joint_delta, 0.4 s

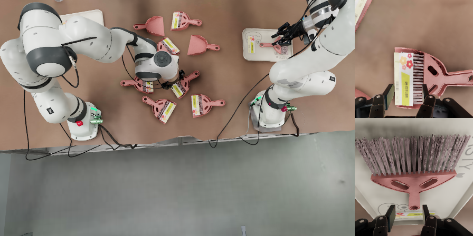R joints -20 14 -12 -144 49 126 25, 369 -611 49, 6 63 -77, -99 11 2, 48. L joints -64 17 -12 -136 18 161 -122, 125 -2 66, 8 -14 -99, 50 -85 16, 51. Camera -315 8 1161, 22 -1 -98, -7 -100 -1

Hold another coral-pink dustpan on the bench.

R498410490474452467556501 L500500500500500500500499
